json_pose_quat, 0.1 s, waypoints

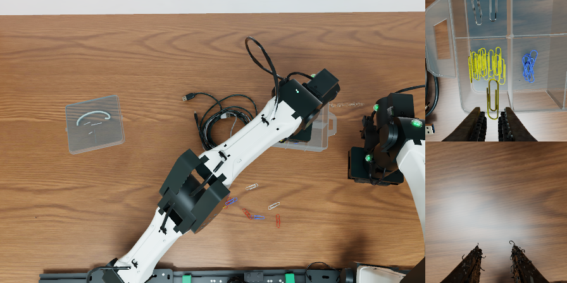R 236 -274 111, -2 0 -100, -14 -99 0, 17. L 354 -114 85, 18 -5 -98, -17 -99 2, 7. Camera 41 30 897, 34 3 -94, 1 -100 -3
{"right": {"position": [0.236, -0.274, 0.111], "rotation": [0.000, -0.998, 0.069, 0.008], "gripper": 0.017}, "left": {"position": [0.354, -0.114, 0.085], "rotation": [0.017, 0.992, -0.083, 0.091], "gripper": 0.007}}

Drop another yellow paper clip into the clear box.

{"right": {"rotation": [-0.002, -0.998, 0.068, 0.011], "gripper": 0.018}, "left": {"position": [0.363, -0.108, 0.055], "rotation": [-0.002, 0.994, -0.073, 0.083], "gripper": 0.000}}
